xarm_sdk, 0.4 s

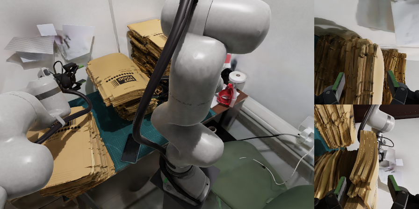R 283 -468 249, 76 65 -6, 7 1 100, 80. L 661 -360 246, 21 -95 -23, 6 -23 97, 80. Camera -122 4 795, 42 -55 -72, -79 -61 0
right.set_servo_cartesian([282.8, -467.7, 248.5, 93.6, -2.2, 130.7])
right.set_gripper_position(749)
left.set_servo_cartesian([661.5, -360.0, 246.2, 103.5, 0.7, 12.5])
left.set_gripper_position(752)

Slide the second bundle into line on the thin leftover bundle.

right.set_servo_cartesian([260.8, -458.7, 249.7, 95.3, -0.1, 131.2])
right.set_gripper_position(748)
left.set_servo_cartesian([662.7, -344.7, 249.5, 101.9, 0.1, 11.2])
left.set_gripper_position(751)
